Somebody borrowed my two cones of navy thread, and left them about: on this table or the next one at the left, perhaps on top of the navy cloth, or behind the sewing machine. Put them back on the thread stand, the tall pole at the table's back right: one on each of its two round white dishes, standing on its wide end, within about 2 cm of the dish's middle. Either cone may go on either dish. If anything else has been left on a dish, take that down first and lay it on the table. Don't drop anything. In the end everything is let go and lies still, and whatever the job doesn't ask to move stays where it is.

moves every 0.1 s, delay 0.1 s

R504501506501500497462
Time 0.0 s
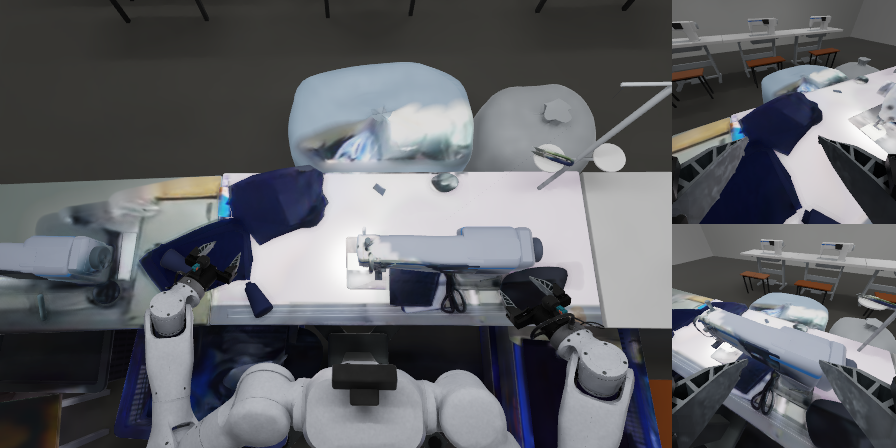C575 R599750274468560574592501539082e592719154 L406779307534557575591501458083e397739182

R508502512502500493462
R518503526505500485476
R526504538507501478494
R530504548508501473500
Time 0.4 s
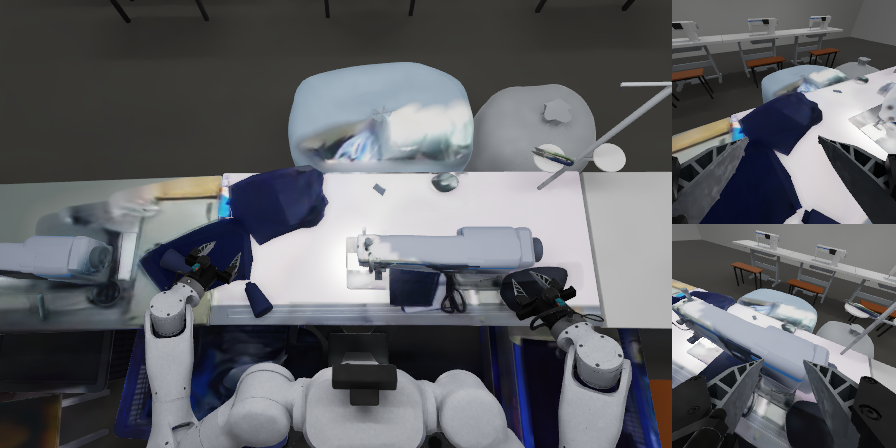C575 R606752281480560577591483537045e596720158 L406779307534557575591501458083e397739182

R533505554509500470500
R533506557509499469500
R532507557508500469500
R532507557508500468500
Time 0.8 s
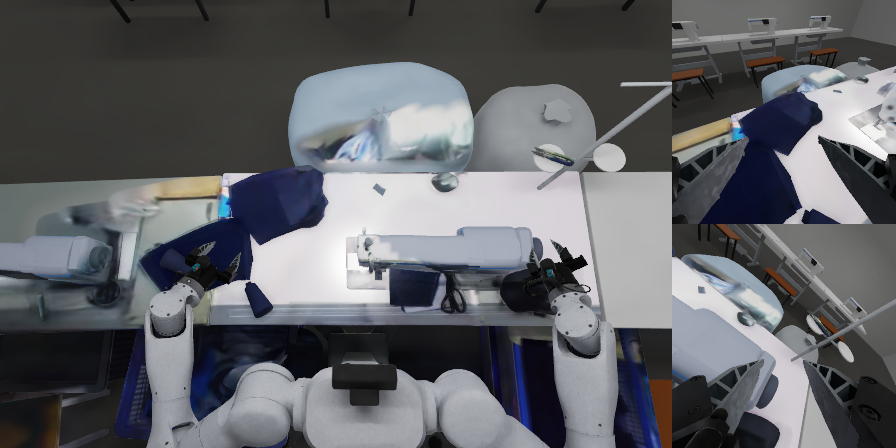C575 R623753303509553585575440529045e608718171 L406779307534557575591501458083e397739182

R532507557508499468500
R533507557509500467500
R534506557509500465500
R530509555507500468500
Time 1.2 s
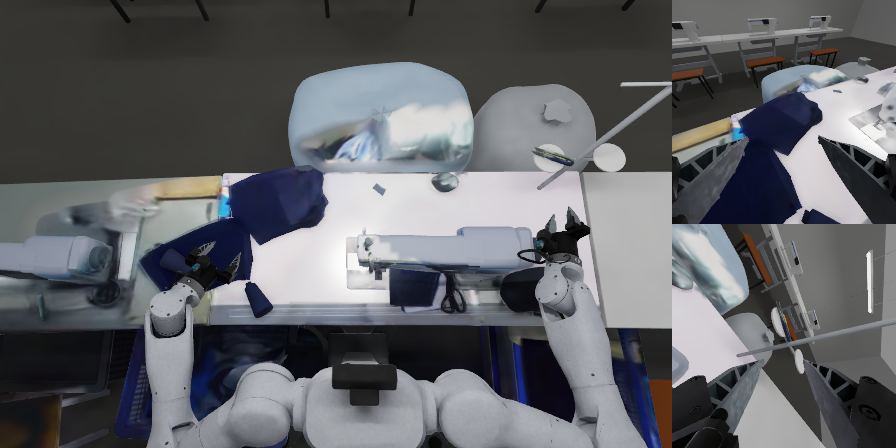C575 R640755325533530590537409517045e618714192 L406779307534557575591501458083e397739182

R527511554506500472500
R517515546503499483500
R509518539499498492500
R504513526499498496500
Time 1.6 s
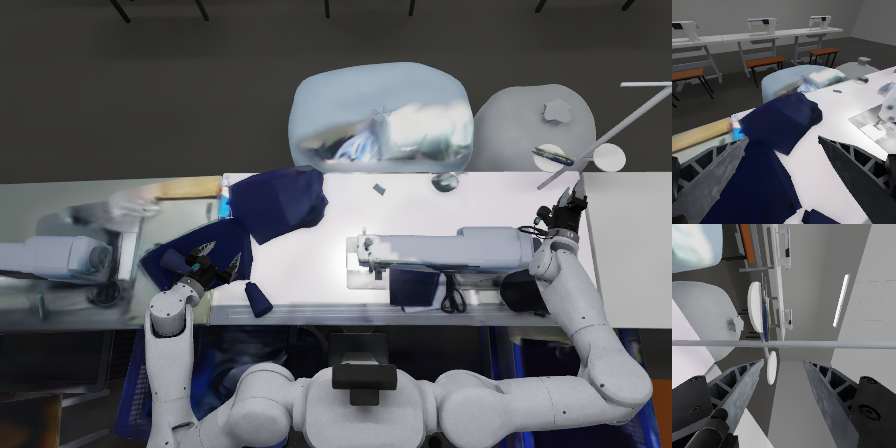C575 R651758344541511591507401508045e621707220 L406779307534557575591501458083e397739182

R501509516
R501507507
R500503502
hold
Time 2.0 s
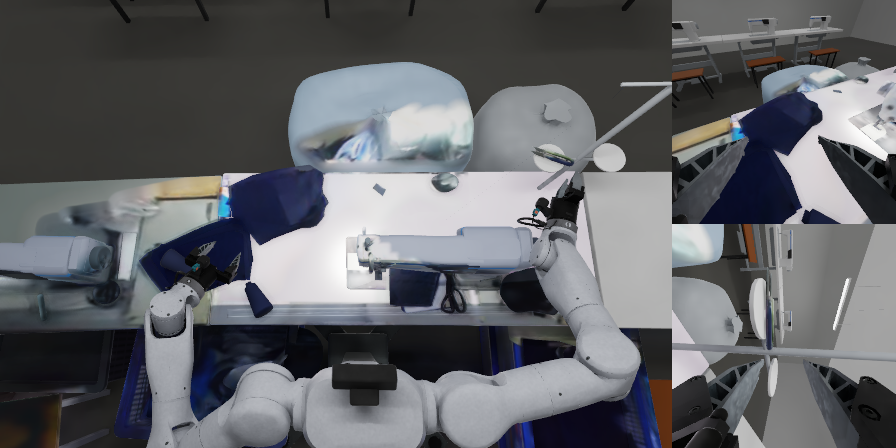C575 R652761350540510591504400509045e619706230 L406779307534557575591501458083e397739182

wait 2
R501505504
R502509508
R504515517
R507518525
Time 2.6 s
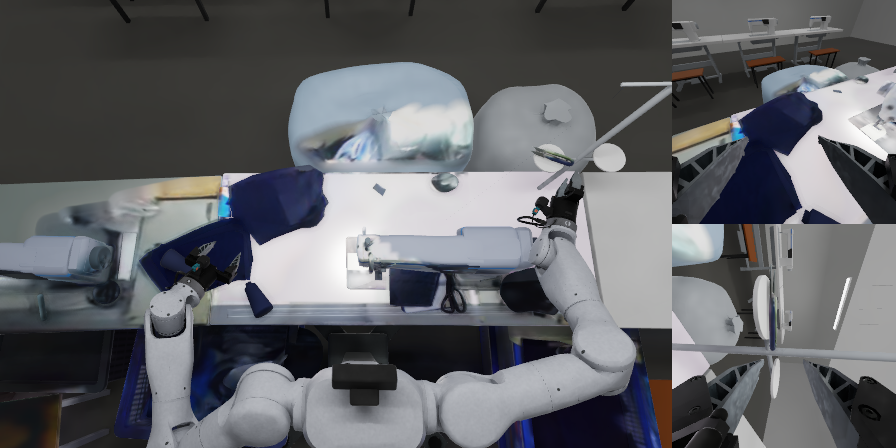C575 R653763351540510591504401509045e618707232 L406779307534557575591501458083e397739182

R506514526
R504509523
R503504517
R502502513
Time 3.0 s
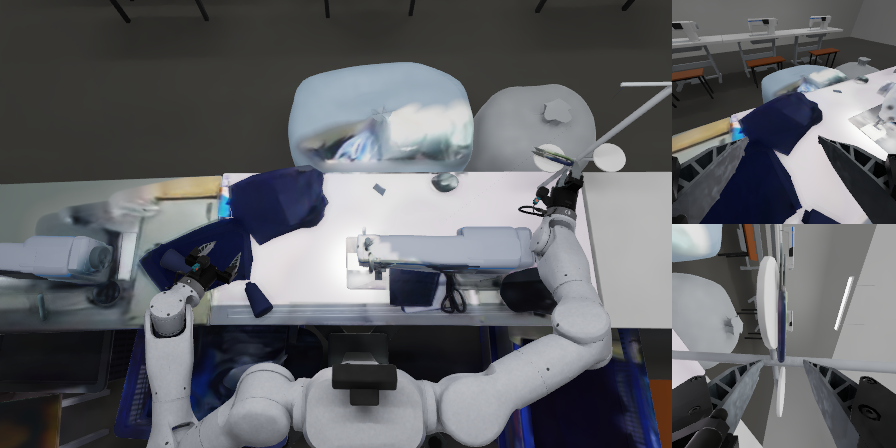C575 R657768360540510591504401509045e613711244 L406779307534557575591501458083e397739182

R501501507
R499501503
hold
hold
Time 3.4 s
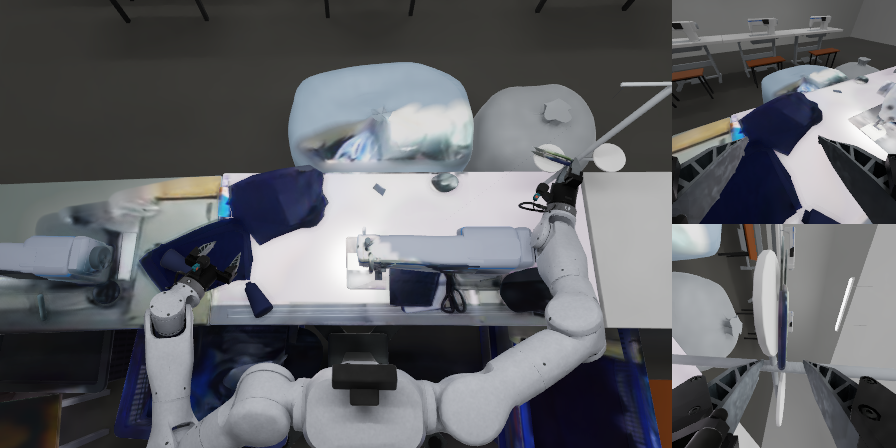C575 R658768363540510591504401509045e611712247 L406779307534557575591501458083e397739182

hold
hold
R500500500500500500460
R500500500500500500460
R500500500500500500470
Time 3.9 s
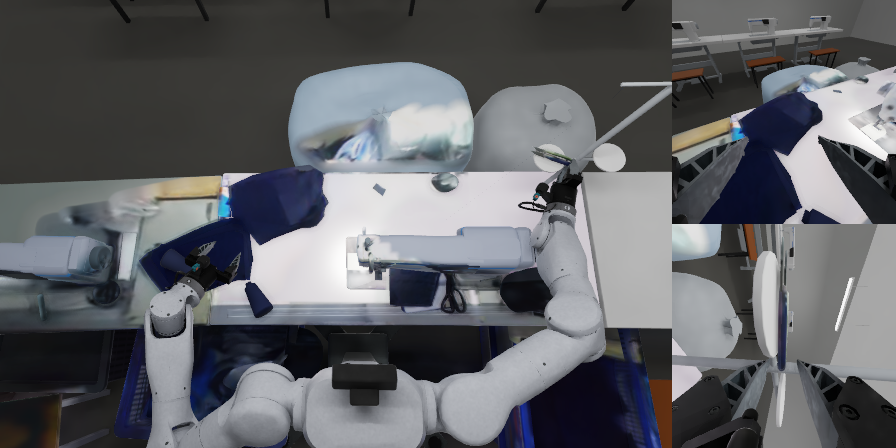C575 R658768363540510591504401509021e611712247 L406779307534557575591501458083e397739182

R500500500500500500489
R500500500500500500492
R500500500500500500492
R500500500500500500492
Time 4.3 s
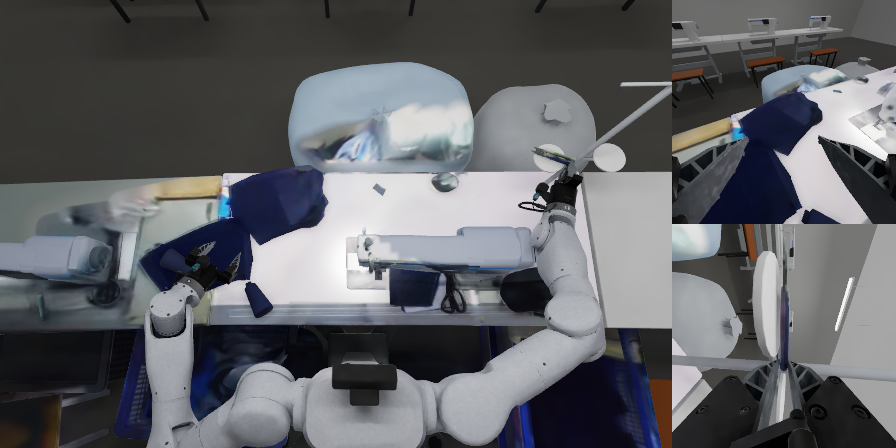C575 R658768363540510591504401509008e612712246 L406779307534557575591501458083e396738182

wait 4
R498495495 L494503500499503502495
R496490490 L488506499498507505495
R494481476498500502492 L474518500496518506500
R492475464496500504492 L465528501495528505500
R501493450490498511492 L456530505494533512500
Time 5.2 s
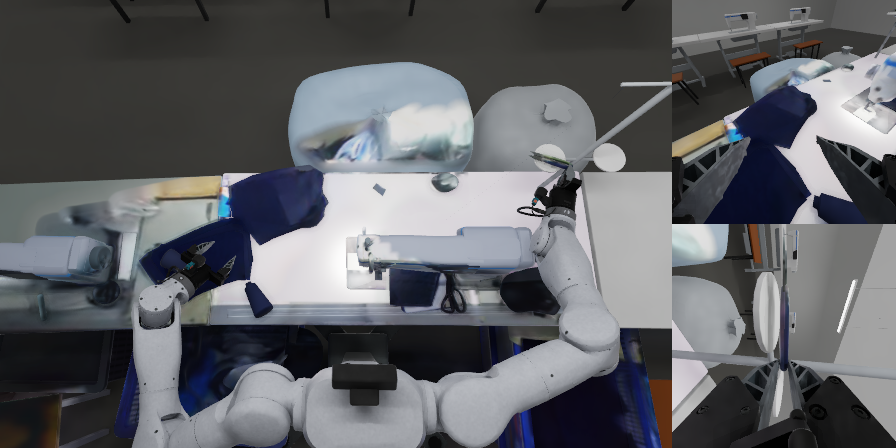C575 R654765357538514591505401514008e616708238 L401784306546560565580504440078e391732190

R510515442484496516492 L474525510496529513500
R513511461491500510492 L469513506496521515500
R520521472491502509492 L463507499496519522500
R510520486492500507492 L468500500498514520500
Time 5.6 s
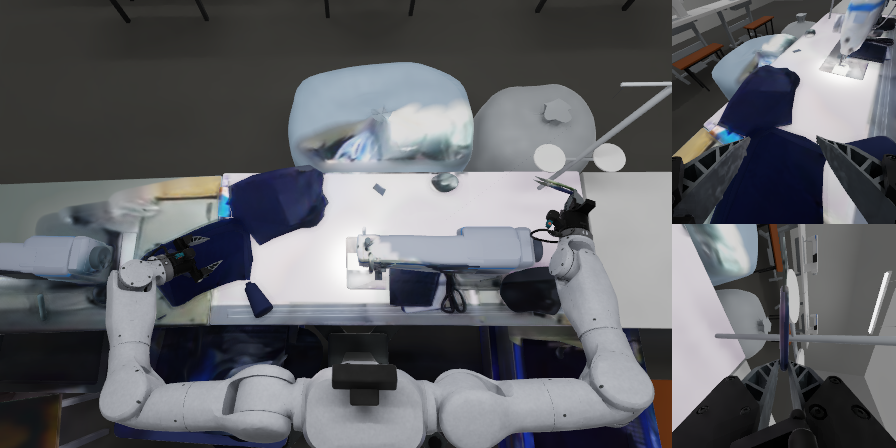C575 R656770339531536588520407532008e621707217 L389793307554574540549512413078e382716215

R520530477488501508492 L475494509500518521500e504518513
R523548473482501511492 L467498503497525530500e504518516
R532558470479503510492 L464493508499527532500
R527560473478503507492 L462494502498529531500
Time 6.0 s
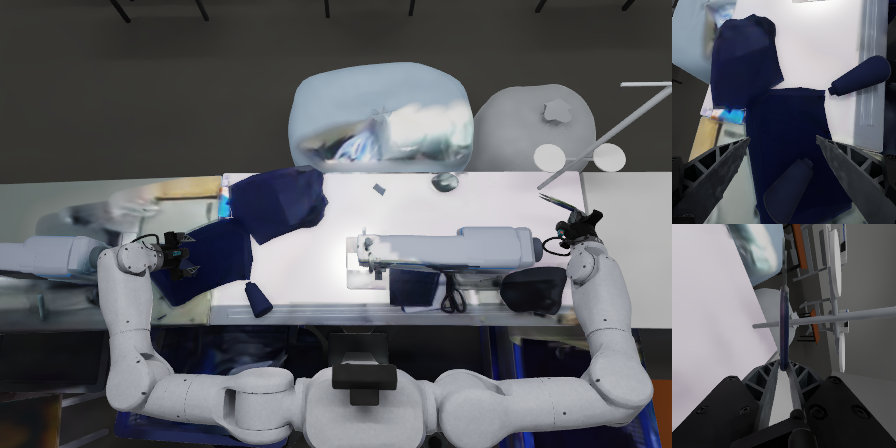C575 R664785330524558578534420549008e621707219 L373794306530593523512520403078e383719221

R523562472477504505492 L461498496495530531500
R512561470477504502492 L460507494495529530500
R502559468477504498492 L462515493495529527500
R496550478483503498492 L474526494495519517500
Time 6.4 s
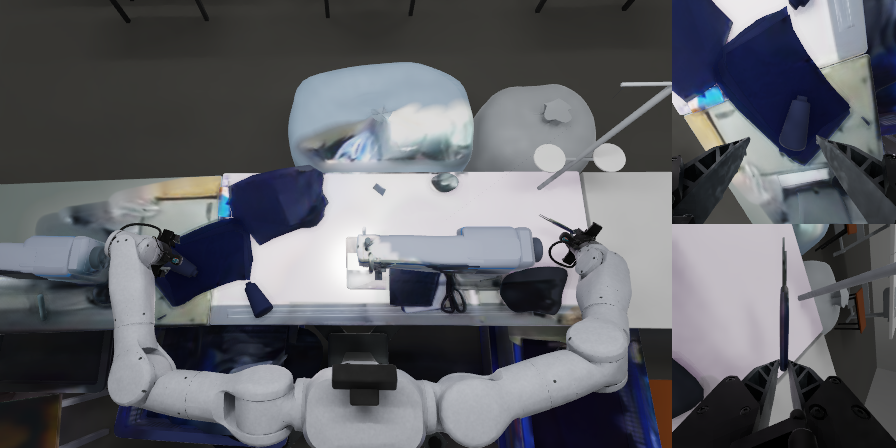C575 R671809318524580555544441568008e617710234 L355795305491599513462508408078e383720224

R495542489489502499492 L487533498497509508500
R498535496494500499492 L496528501499503502500
R500531501 L499518501
R501524501 L500508502
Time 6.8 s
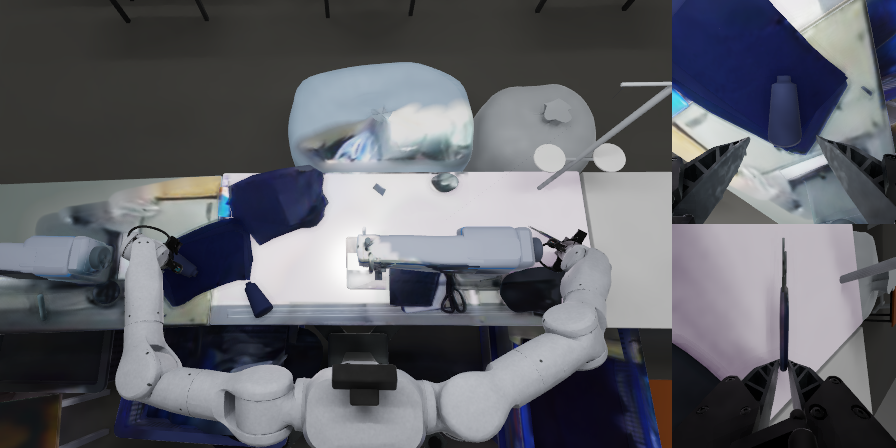C575 R670824314526586543546450573008e612718243 L349806304481598511450500414078e384724225

R500519499 L501503501
R499510499
R499504499
hold
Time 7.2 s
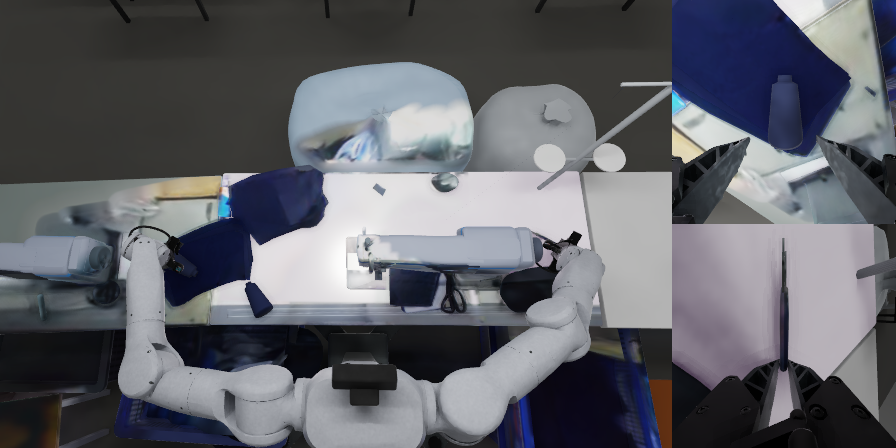C575 R670830314526587542545450574008e609726246 L349807304481598511450500413078e385726225

hold
R500500501501500500518 L500506499
R500500501501500500518 L500511499
R498494497500500500514 L499525497500499500500
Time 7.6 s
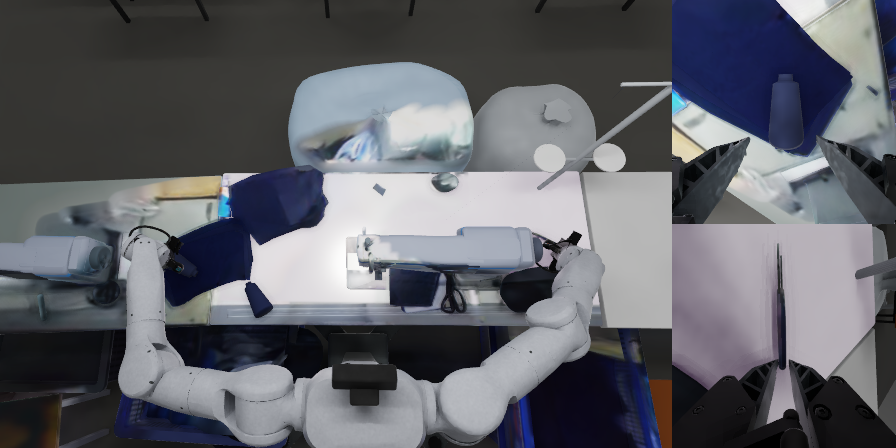C575 R671830314526587543545450574017e609725246 L349808305481598511450500414078e385727226

R497487494 L498536498
R496476491 L498538498
R495469488 L497533502
R495472492 L497521502
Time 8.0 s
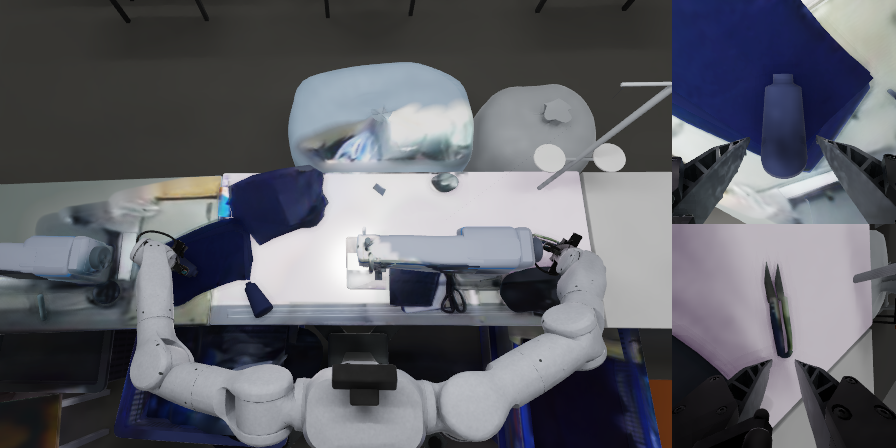C575 R668825311527587541544451575025e613717242 L348821304480597511450500413078e388732228

R497480496502501501500 L500513502
R499490498 L499505501
R501496499 L501502501
L500500500
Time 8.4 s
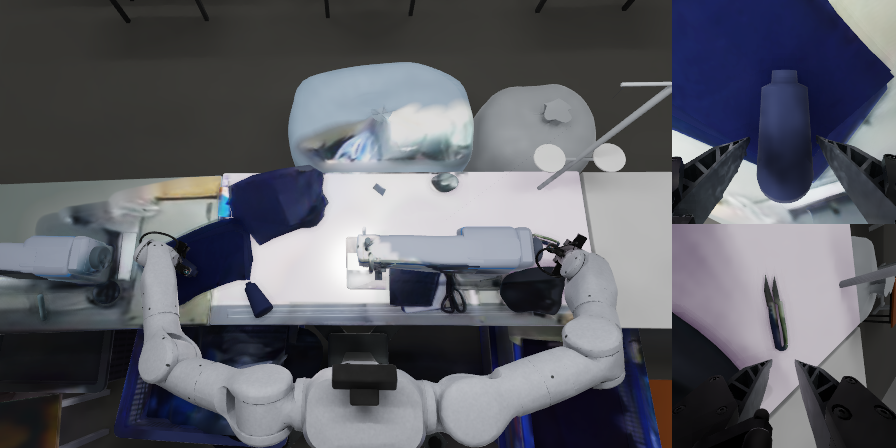C575 R667819309526587543545450574025e617710235 L347826305481598511450500413078e390736231

hold
hold
R500493498500500500540 L500500500500500501469
R499486498500500500540 L500500500500500501469
R498470498502500503538 L500501499500500500482
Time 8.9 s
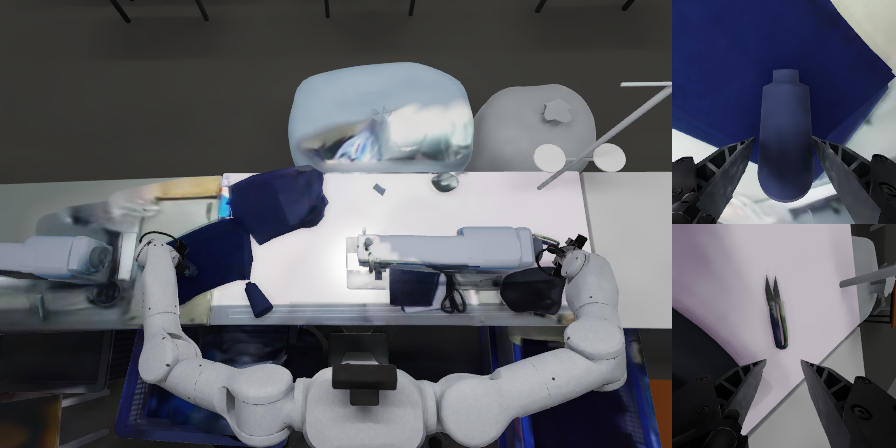C575 R667817308526587542544451575049e618709232 L347826305481597511450500413062e390736231

R496457497502500505520 L499501499500500500489
R491443499505499511508 L500493499500500500489
R483433504507496518500 L501486499500500500489
R478431505508496522500 L506471500501499498490
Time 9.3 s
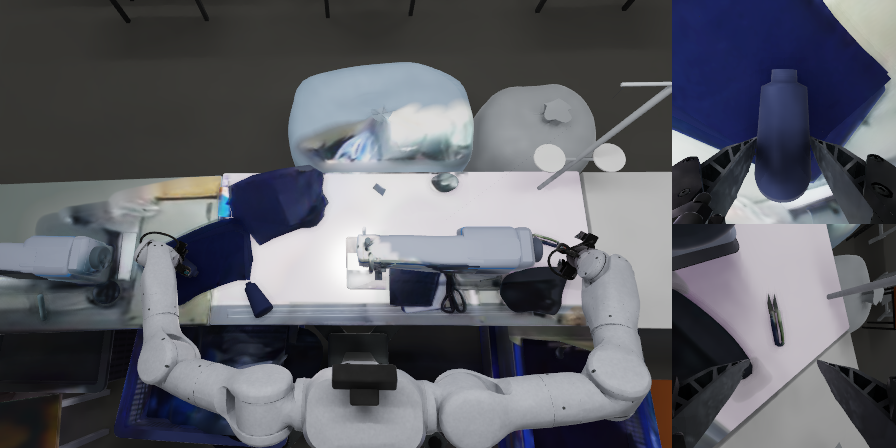C575 R663800306514589543547456577077e621706219 L348824305481598511450500413059e389734230

R474433506509496523500 L512460501501498496490
R465439506509496523500 L531460506502498492490
R459444506509496523500 L550466510502497487490
R450453506509496523500 L560472512502497485490
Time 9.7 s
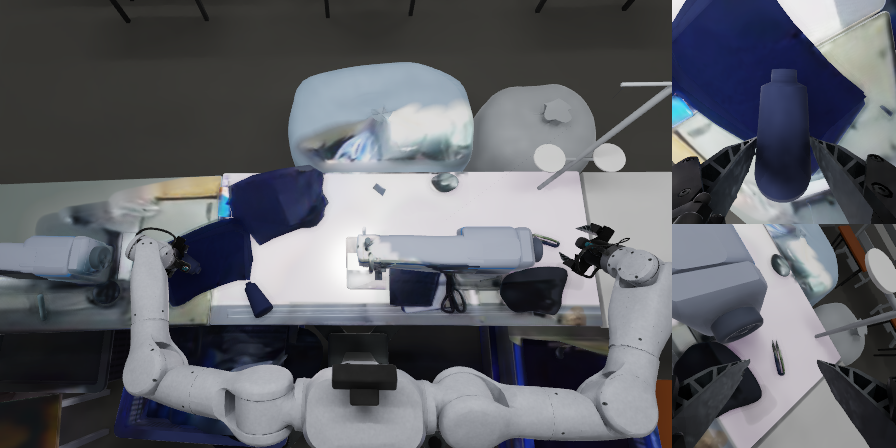C575 R651778307485585550554465576077e621709210 L355812305489599511454505412059e386728226

R446460506509496523500 L560474514503497485490
R441468505509496522500 L561476514503498486490
R439474504509497521500 L561476514503497486490
R436478502510496521500 L563476515502497485490
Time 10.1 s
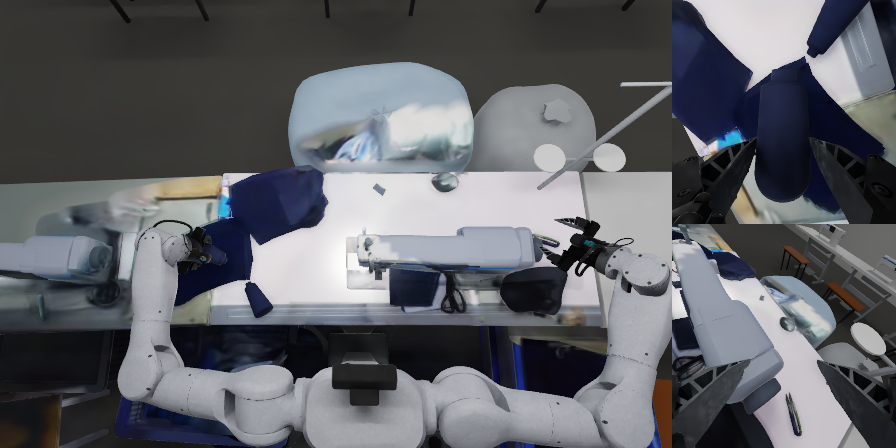C575 R625760310453566559560475576077e621713203 L384801310513598514462518409059e385726225

R436480501510496521500 L562476516502498485490
R435483499509496521500 L564474519503498485490
R434483498509495522500 L563472519502498485490
R434483498509494523500 L563471519502498485490e505505516
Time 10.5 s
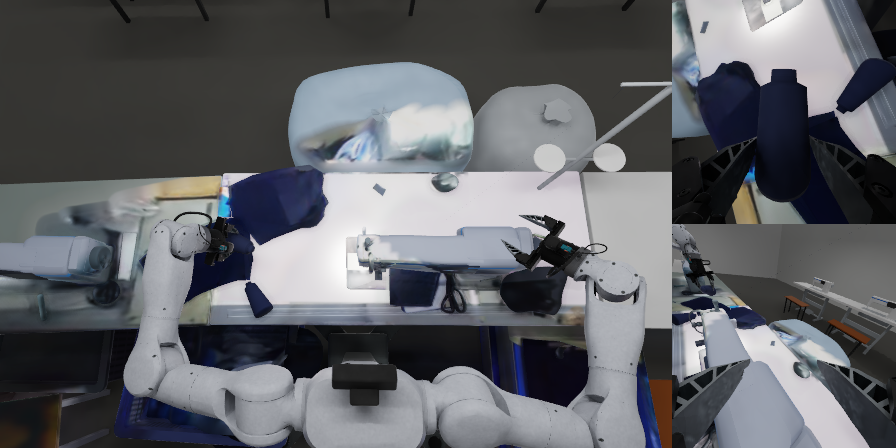C575 R598751311433538563562483576077e619719197 L409792315533593516471527408059e386729227

R435483498509493523500 L563471520502498485490e506503517
R437485501508493521500 L561472518501498486490
R439487504507494519500 L563471518501498486490
R450491510504495513500 L565471516500499486490
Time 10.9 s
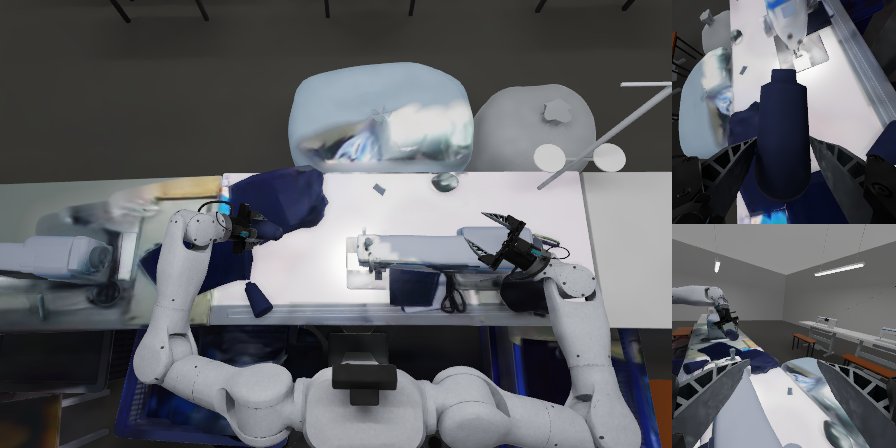C575 R572744312421505560560492580077e619719199 L435781322551584519482532407059e390733234

R460496514502496507500 L566472515500499486490
R474498512 L566473514500499486490e513507521
R482502507499498498500 L567474512500499486490e513505521
R492501504 L565477509500499487490
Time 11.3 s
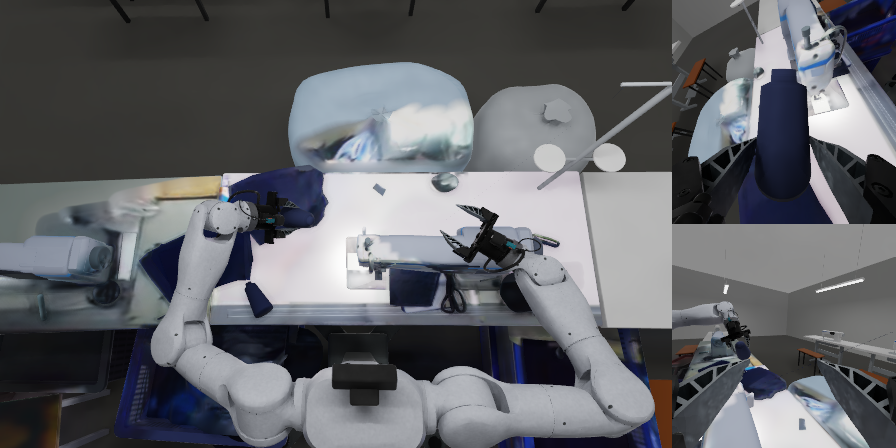C575 R559741317418494558558495581077e621709212 L461771327567572519491533406059e396738243

R496502500 L568478507499500487490
L569480504499500487490
L571480502499500487490
L570483499498500488490
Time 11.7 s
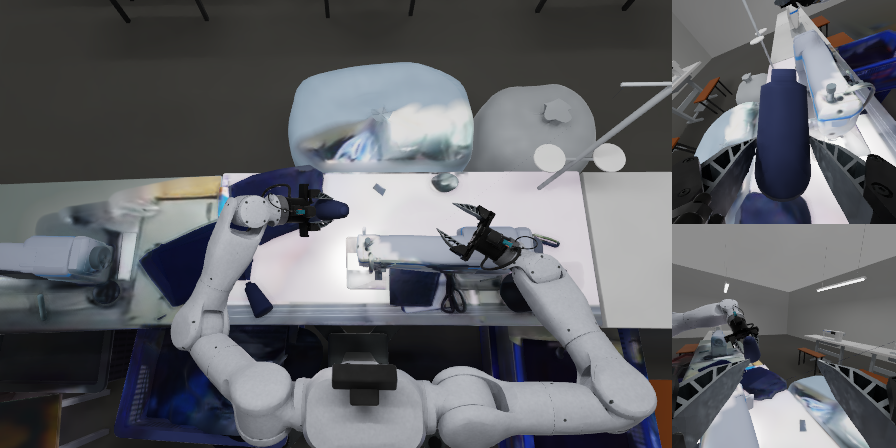C575 R557741317418495557557495582077e621707214 L488763330578559519499532405059e405744250

L571484498498500488490
L571485496498500487490
L571486495498500487490
L567487495497499487490
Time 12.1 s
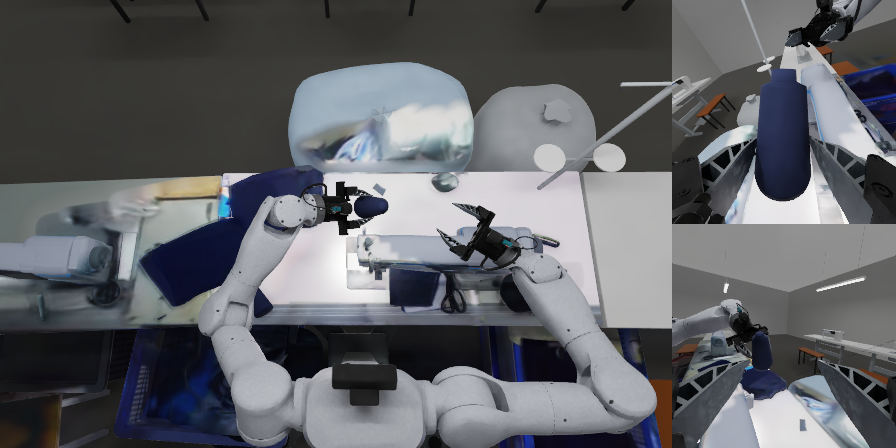C575 R557741317418495557558495582077e621707214 L516758329587546519506528404059e418751256

L564488496497499486490
L553489497498499487490
L543491498498499489490
L528493500499499492490
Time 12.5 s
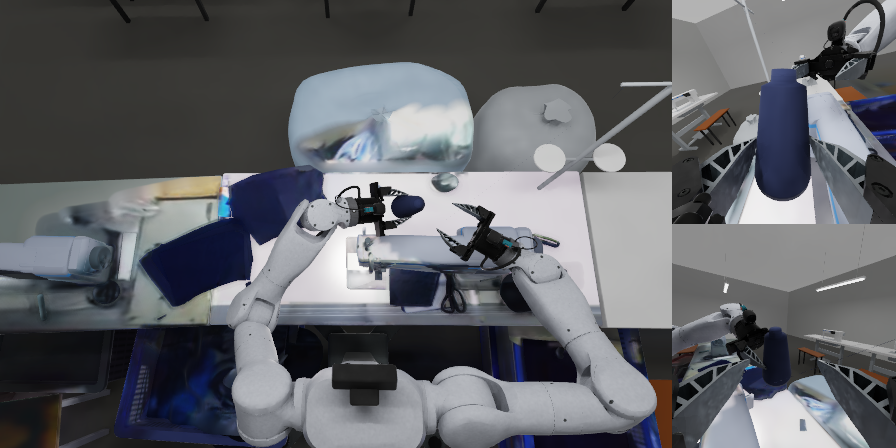C575 R557741317418495557558495582077e621707214 L539753328593530520513523404059e433758258

L518494500499500495490
L508496501
L503497501
L501497501
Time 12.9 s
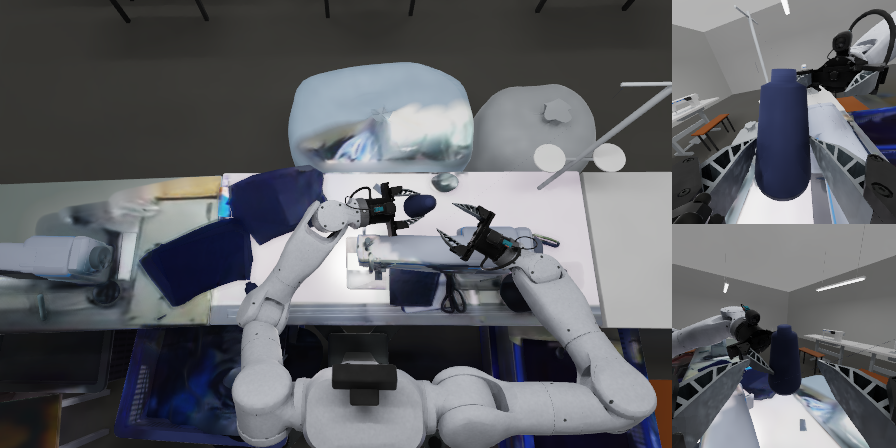C575 R557741317418495557558495582077e621707214 L545752328595525519514521403059e438760258

L501497501
L501498500
hold
hold
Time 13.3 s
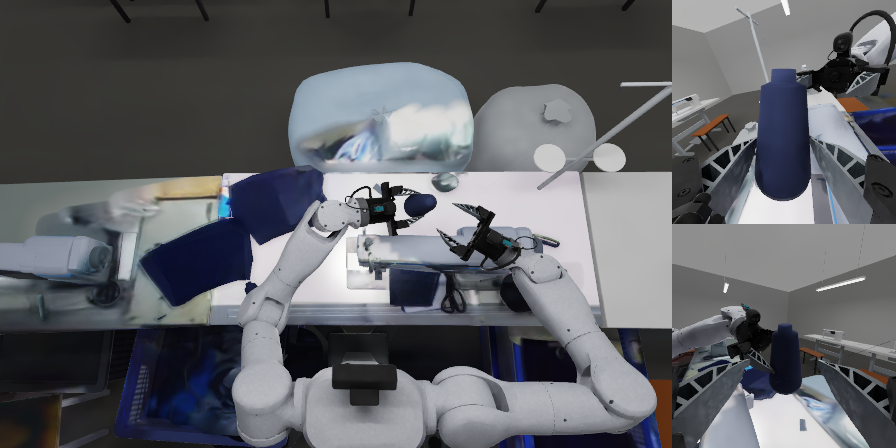C575 R557741317418495557558495582077e621707214 L545752328595525519514521403059e438759258

hold
R494500506501500500500
R488501511502500500500
R475503516
R466503521
R470501515
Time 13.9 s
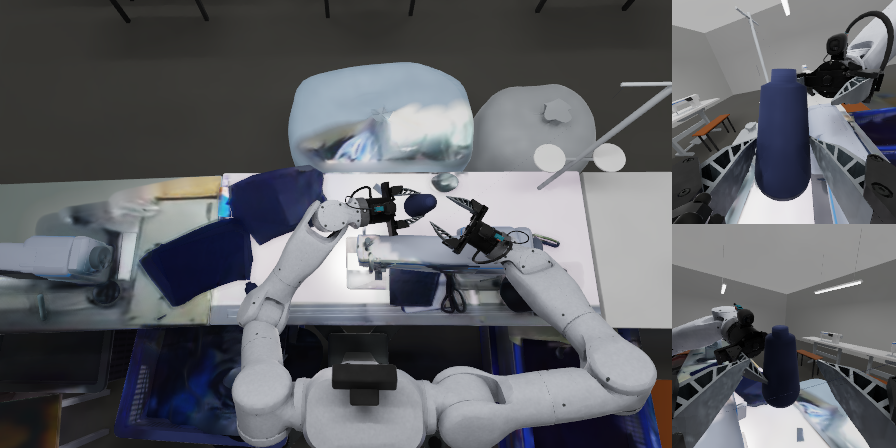C575 R552741323419493559559494580077e620699225 L545752328595525520514521403059e438759258

R479502508
R491500504e499504505
R497499502e501505500
hold
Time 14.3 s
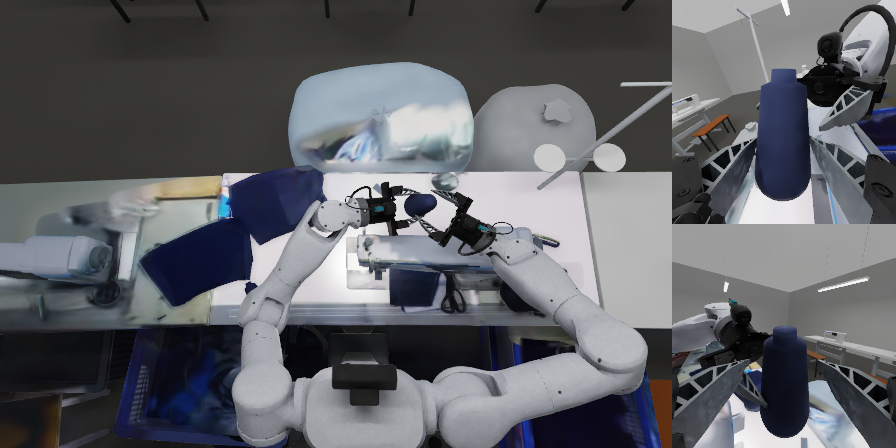C575 R544741327418495557557494582077e617696233 L545752328595525519514521403059e438759258

hold
hold
hold
hold
hold
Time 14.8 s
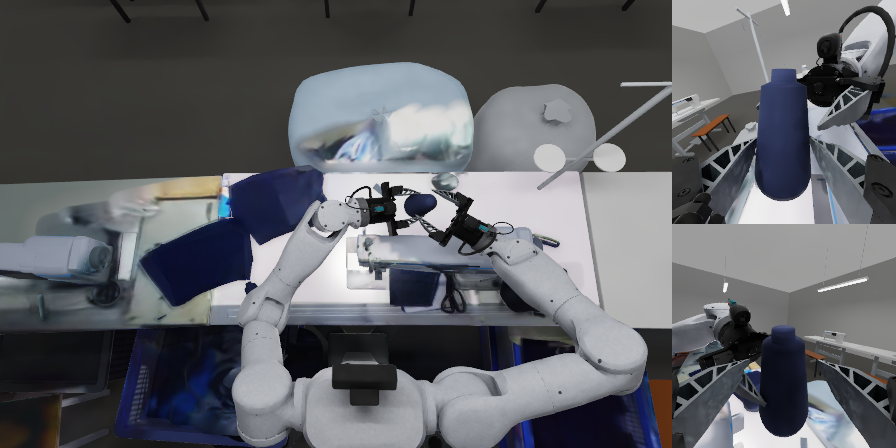C575 R545741327418494557557494582077e617696233 L545752328595525519514521403059e438759258

hold
R500500500501500500460
R500500500501500500460
R499501500500500500472
R499500500500500500488
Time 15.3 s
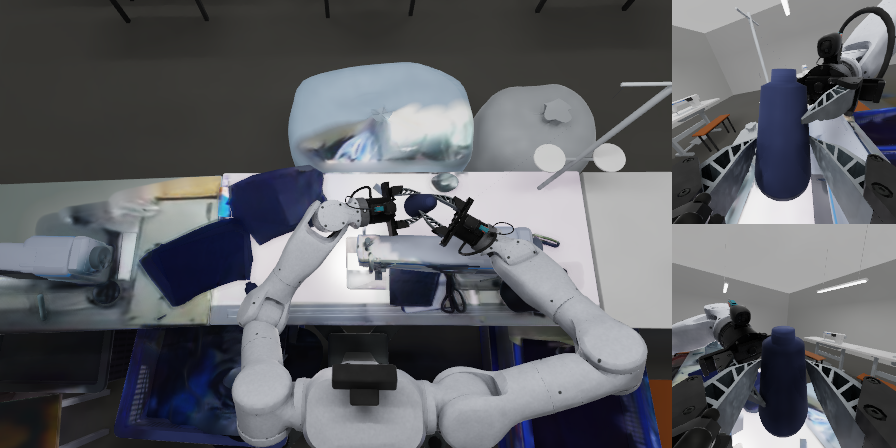C575 R545741327418494557558494582049e617697233 L545752328595525520514521403059e438759258

R500500500500500500488
R500500500500500500488
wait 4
L500500500500500500520
L500500500500500500520
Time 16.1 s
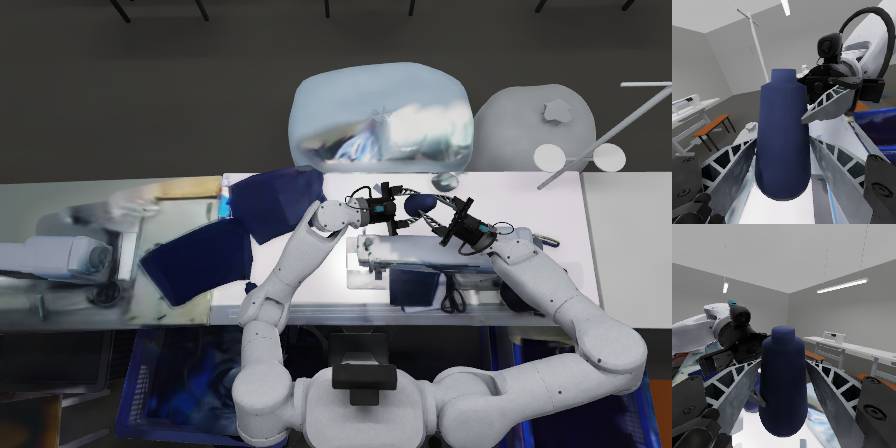C575 R545741327418494557558494581049e617697233 L545752328595525520514521403062e438759258

L499500500500500500513
hold
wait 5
R506501496 L493499499
R512501491 L487497497
